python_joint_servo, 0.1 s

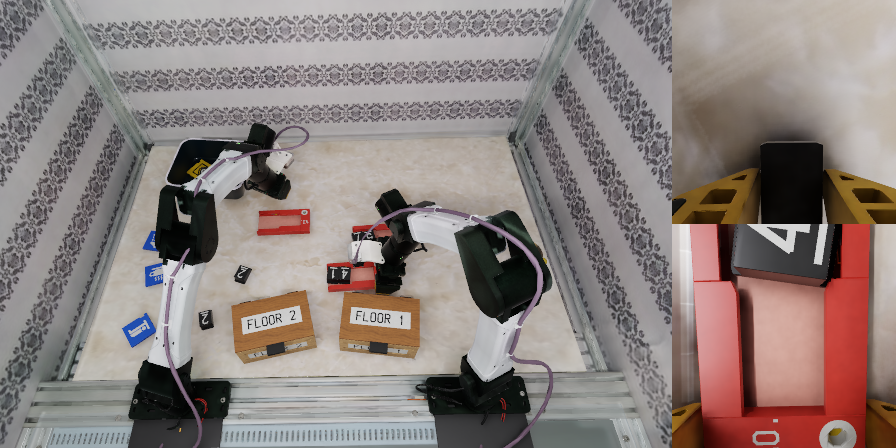R joints 25 104 60 -39 -19 -67, 279 -119 16, -2 34 -94, 100 6 0, 70. L joints -16 142 120 -46 5 11, 540 141 18, 33 -17 -93, -46 -89 0, 28. Camera -167 -41 893, 56 2 -83, -1 -100 -3
right.servo_j([0.433, 1.813, 1.046, -0.677, -0.333, -1.167])
right.gripper.move(0.070)
left.servo_j([-0.279, 2.472, 2.089, -0.808, 0.094, 0.194])
left.gripper.move(0.028)

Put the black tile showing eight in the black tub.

right.gripper.move(0.061)
left.servo_j([-0.277, 2.447, 2.127, -0.868, 0.092, 0.184])
left.gripper.move(0.021)
